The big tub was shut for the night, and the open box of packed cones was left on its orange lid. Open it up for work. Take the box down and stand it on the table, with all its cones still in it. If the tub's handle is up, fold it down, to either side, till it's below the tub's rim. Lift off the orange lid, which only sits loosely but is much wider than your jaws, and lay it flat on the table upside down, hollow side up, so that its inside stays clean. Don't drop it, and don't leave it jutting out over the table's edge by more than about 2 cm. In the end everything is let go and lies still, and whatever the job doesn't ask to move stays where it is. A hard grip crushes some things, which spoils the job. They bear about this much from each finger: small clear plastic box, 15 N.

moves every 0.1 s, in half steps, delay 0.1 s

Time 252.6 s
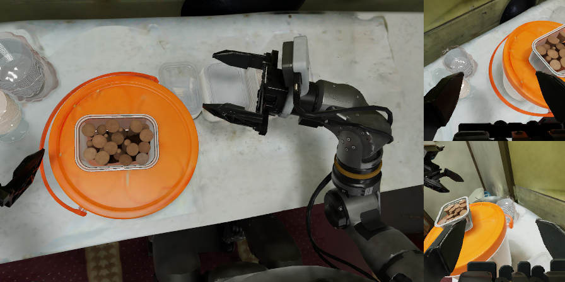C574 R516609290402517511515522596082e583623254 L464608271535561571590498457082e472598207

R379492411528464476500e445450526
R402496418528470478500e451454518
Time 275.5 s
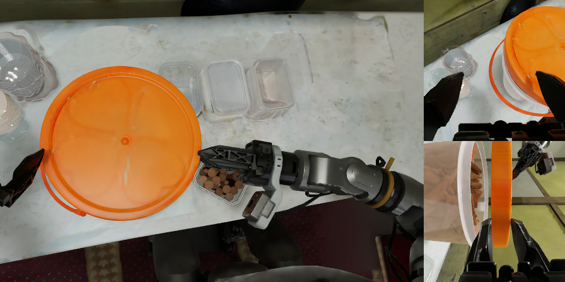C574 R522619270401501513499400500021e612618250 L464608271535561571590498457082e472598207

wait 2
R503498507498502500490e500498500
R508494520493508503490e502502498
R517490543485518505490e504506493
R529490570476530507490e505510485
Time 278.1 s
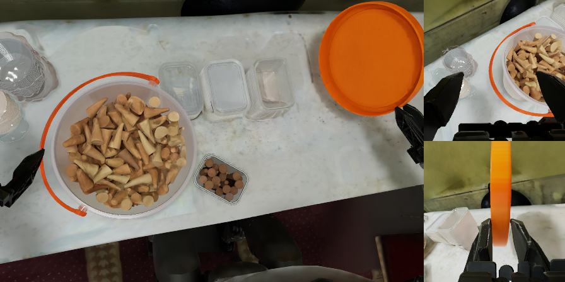C574 R617628295452513587585532543021e621626213 L464608271535561571590498457082e472598207

R520486476500502516490e502496484
R509494486500500508490e500498490
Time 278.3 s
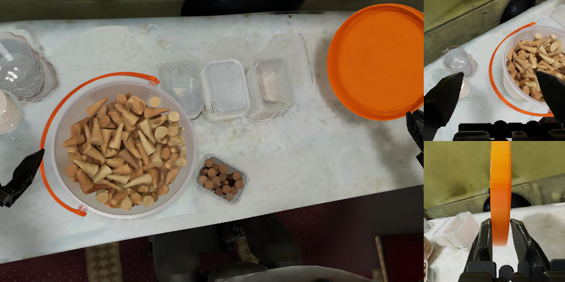C574 R619627293452510587583536542021e621626211 L464608271535561571590498457082e472598207

R504500493
R499504494
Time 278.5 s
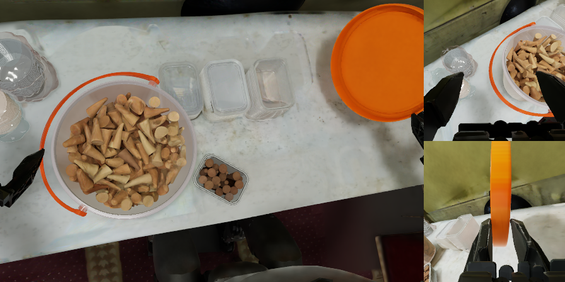C574 R620626292452509587583537541021e621626211 L464608271535561571590498457082e472598207

R499504494
R499504496
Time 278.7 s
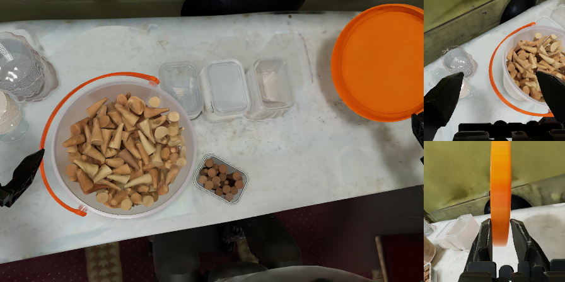C574 R620626292452509587583537541021e621626211 L464608271535561571590498457082e472598207

R499504496
R499504496
R498504498
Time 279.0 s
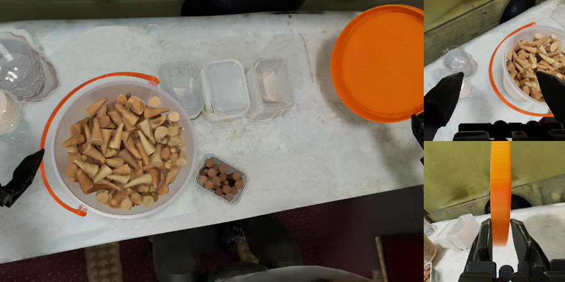C574 R620627292452509587583538542021e621626211 L464608271535561571590498457082e472598207

hold
hold
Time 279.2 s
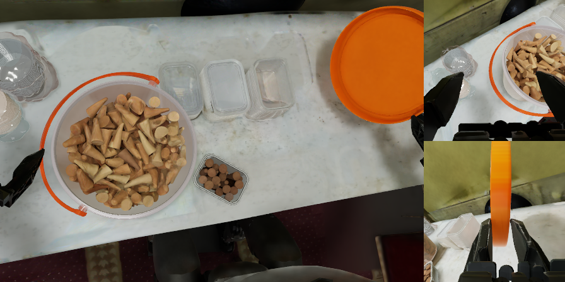C574 R620627292452510587583538542021e621626211 L464608271535561571590498457082e472598207

R507522489491504512490e494504492
R522576456472514549490e478514472
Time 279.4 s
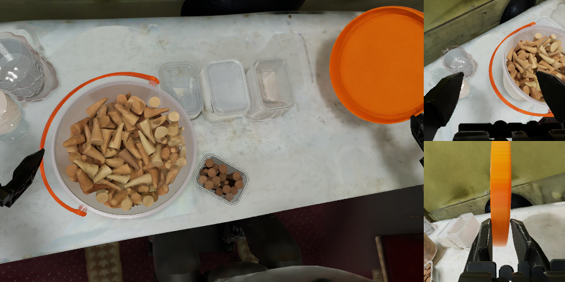C574 R620627291452510587582539541021e620626210 L464608271535561571590498457082e472598207

R533636407450530595490e453524446
R531662361441544632490e434526430
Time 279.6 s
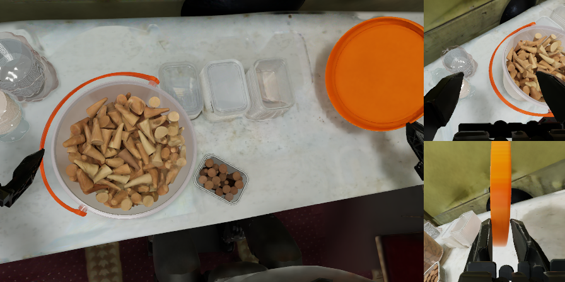C574 R622639285456511589573563528021e617628206 L464608271535561571590498457082e472598207

R512648339451552645490e424520427
R498606348469554630490e430508437
